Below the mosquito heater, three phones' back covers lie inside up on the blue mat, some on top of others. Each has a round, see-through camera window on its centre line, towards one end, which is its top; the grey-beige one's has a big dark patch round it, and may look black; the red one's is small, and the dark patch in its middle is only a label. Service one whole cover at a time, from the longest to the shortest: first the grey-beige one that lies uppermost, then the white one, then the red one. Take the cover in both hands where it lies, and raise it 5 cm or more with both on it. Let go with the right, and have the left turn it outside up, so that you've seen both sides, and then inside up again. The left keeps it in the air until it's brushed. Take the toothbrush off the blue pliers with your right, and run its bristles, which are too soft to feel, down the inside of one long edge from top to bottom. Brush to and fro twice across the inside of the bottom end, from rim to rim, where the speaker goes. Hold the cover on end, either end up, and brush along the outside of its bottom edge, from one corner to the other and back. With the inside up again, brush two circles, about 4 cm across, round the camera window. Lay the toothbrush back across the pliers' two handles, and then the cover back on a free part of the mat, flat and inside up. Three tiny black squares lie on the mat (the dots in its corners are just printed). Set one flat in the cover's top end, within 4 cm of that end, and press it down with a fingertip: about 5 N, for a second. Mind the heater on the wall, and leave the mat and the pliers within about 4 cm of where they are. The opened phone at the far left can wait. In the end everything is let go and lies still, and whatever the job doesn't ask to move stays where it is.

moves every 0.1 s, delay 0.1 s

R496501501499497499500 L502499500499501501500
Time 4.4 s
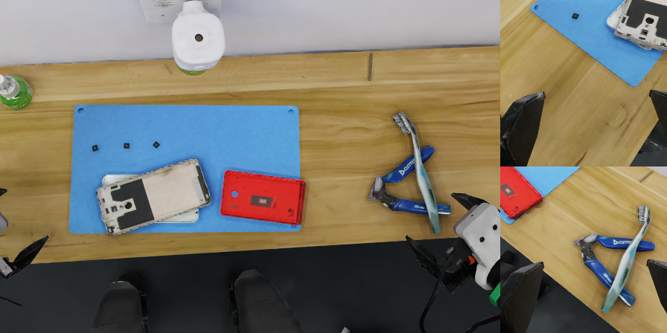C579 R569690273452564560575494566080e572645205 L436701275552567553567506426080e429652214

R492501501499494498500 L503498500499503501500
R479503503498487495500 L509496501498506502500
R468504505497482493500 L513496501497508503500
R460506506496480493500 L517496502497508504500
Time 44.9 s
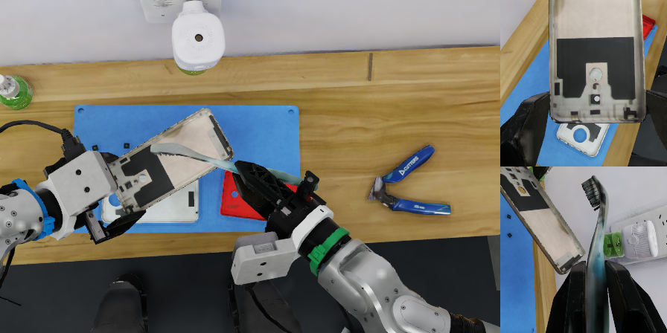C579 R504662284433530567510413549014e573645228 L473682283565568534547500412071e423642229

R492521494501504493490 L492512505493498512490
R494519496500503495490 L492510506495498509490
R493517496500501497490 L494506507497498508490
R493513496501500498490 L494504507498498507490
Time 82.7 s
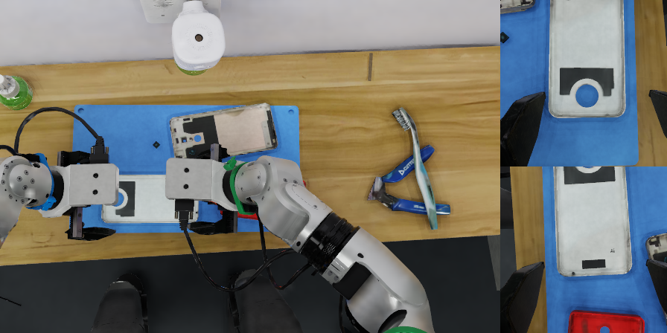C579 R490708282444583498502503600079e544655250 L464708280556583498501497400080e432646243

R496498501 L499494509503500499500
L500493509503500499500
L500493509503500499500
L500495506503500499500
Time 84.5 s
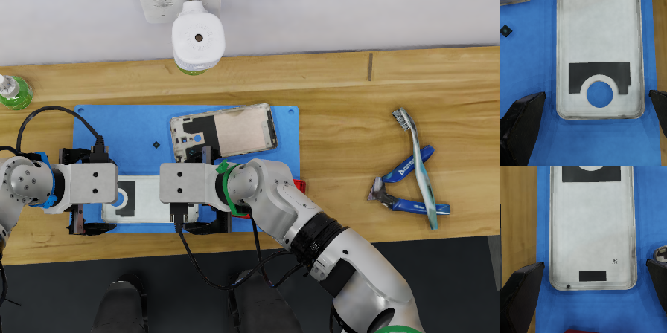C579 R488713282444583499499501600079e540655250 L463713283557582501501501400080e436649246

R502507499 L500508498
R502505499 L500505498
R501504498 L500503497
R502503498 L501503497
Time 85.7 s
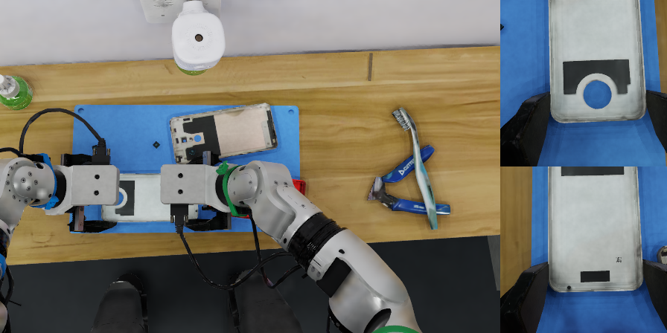C579 R488715282444583499499500600069e540655250 L463714282556583500499501400069e437649246

R499465498 L502465500
R500451500 L502452501
R500458500 L503459501
R500472499 L503472501
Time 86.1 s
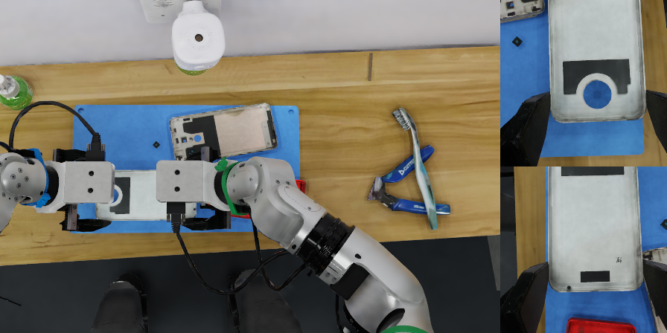C579 R488704282444583500499500600069e543654250 L463703282555583501499502400069e430644243

R500487499 L501486501
R500492501 L501492502
R500495502 L500495503
R500496502 L500495503
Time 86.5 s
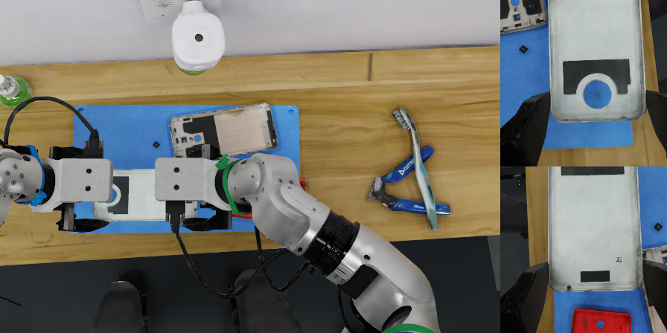C579 R488700281445583499500501600069e545653251 L463699281555584500499500400069e428642242

R500496502 L500495503
R500496502 L500495503
R500497502 L499497503
R499498501 L499498503
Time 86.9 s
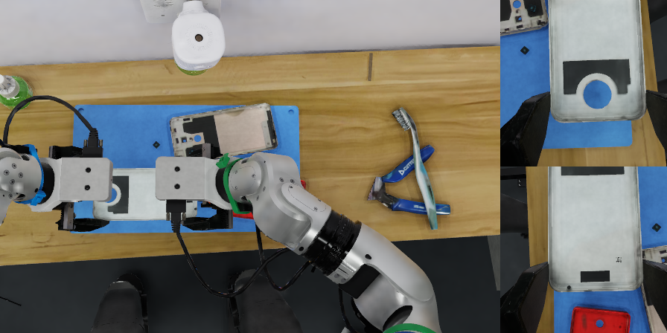C579 R488699281444583499499501600069e545653251 L463699282556583500499500400069e428642242

L499499502
hold
hold
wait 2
R500500500500500500514
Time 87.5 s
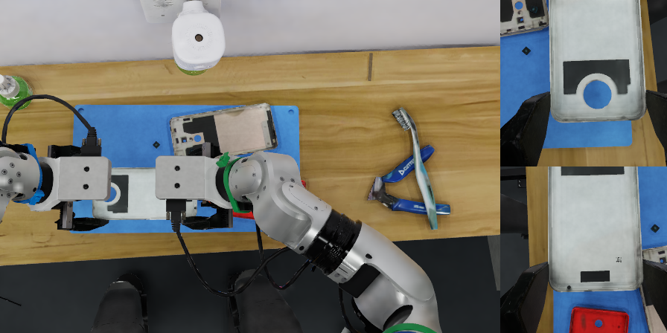C579 R488699282444583499499501600069e545653251 L463698282556583500499500400069e428641242

R500500500500500500512
R500500500500500500510
hold
L501500498
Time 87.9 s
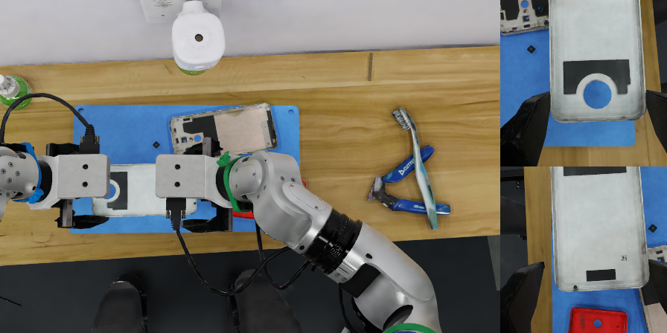C579 R488699282444583500500500600079e545653252 L463698283556583502502501400069e428641242

L501500498
hold
R507495500
R514491500
R523485501501501500500 L500500499
R528482500500503501500 L499499500502501501490
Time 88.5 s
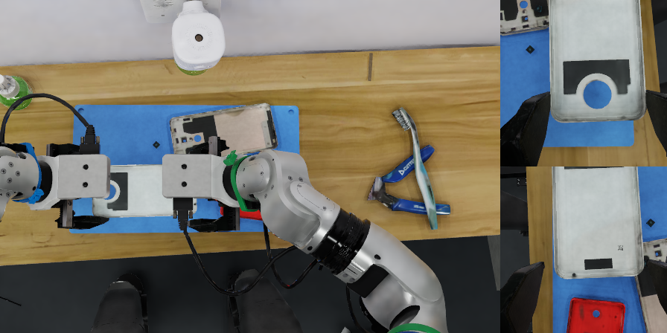C579 R492697282445583500499500600079e548652251 L463698282556583501501501400069e427641242

R533485500501510503460 L495496501507501502490
R536489501502516505460 L491494501512500504490
R526492503502514505473 L493495501511500503490
R527491506504514504492 L496491503514501503490
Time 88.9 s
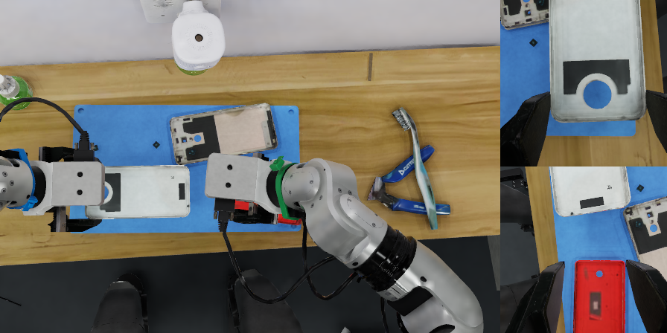C579 R504693281443582506511501599044e558652245 L461697282553584507500508400069e425639239

R533493507504515504500 L494490503516500503490
R533496505503514503500 L493490502515500503490
R533495507504514504500 L496489504516500503490
R536495507504516504500 L495488504517501504490
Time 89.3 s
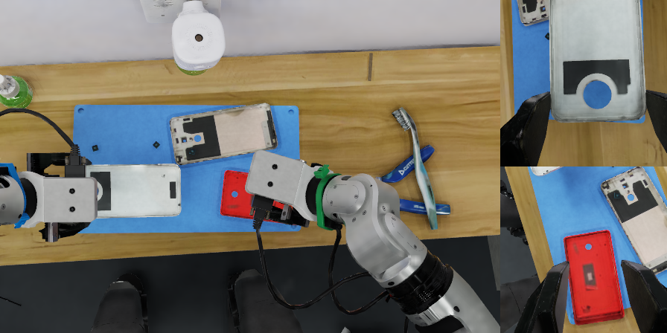C579 R514692282442580518528499596040e564652237 L458695282550584522500525403069e422636234

R536496506504515503500 L495489503515501504490
R536496507504515503500 L496489503516501504490
R540498507504516503500 L496488503517500504490
R539499506503515503500 L496489502516500504490
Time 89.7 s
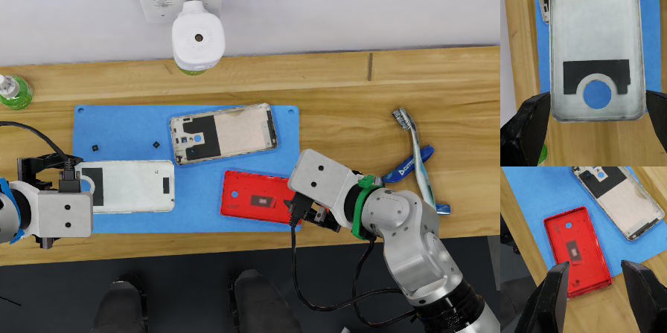C579 R526692283443577530545498590040e568652229 L456691283545581536497542409069e420632230

R541500506504516503500 L498488503517500504490
R543501506504516503500 L498488503517500504490
R540502505503515502500 L497489502516500504490
R540503505503516503500 L498487503516500505490
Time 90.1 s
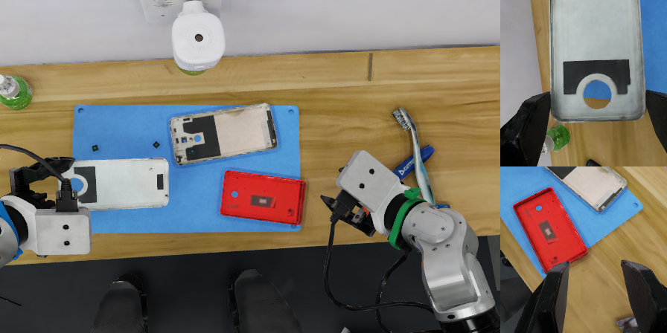C579 R539693285447573543560497580040e569652221 L454688283541575552495558419069e418629226

R543505504503518503500 L499487502518500505490
R539506503502516503500 L499488501516500505490
R539507503503516502500 L500488501517501505490
R542509502503518503500 L500486501518501506490
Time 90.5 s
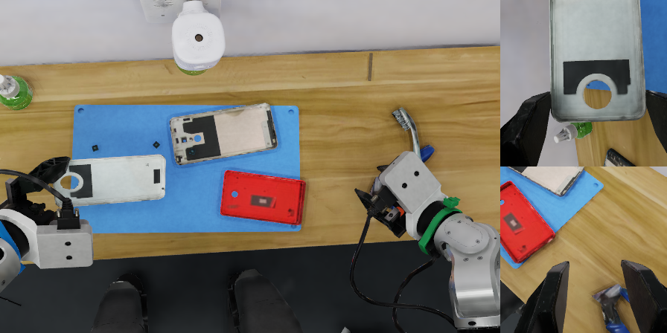C579 R551694286453570554574497567040e569652217 L454684283537566565492572431069e418627224

R535508500502516502500 L500489500515500505490
R536510501502517503500 L501488499516500505490
R539513501502519503500 L502487498519500506490
R531511499501515502500 L503491497514501504490
